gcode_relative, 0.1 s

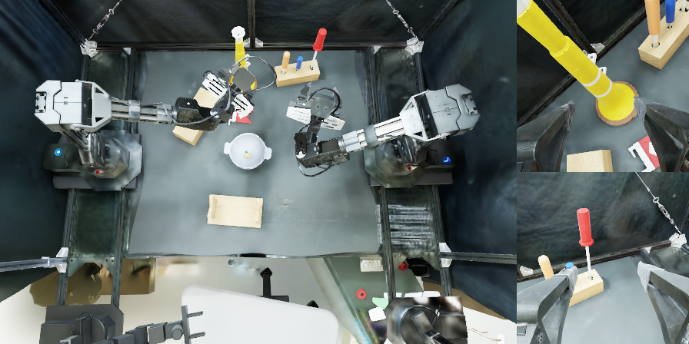R 145 -195 244, 95 -28 -15, -28 -96 -1, 59. L 211 41 177, 81 -28 -51, -51 -78 -38, 60. Camera -266 -8 1058, 21 -1 -98, -1 -100 1

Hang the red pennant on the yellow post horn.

T1 G91 G1 X0.0 Y0.0 Z0.0 A0.0 B0.0 C0.0 S60.4
T2 G91 G1 X-2.4 Y1.7 Z-6.9 A2.0 B2.1 C-2.5 S60.6
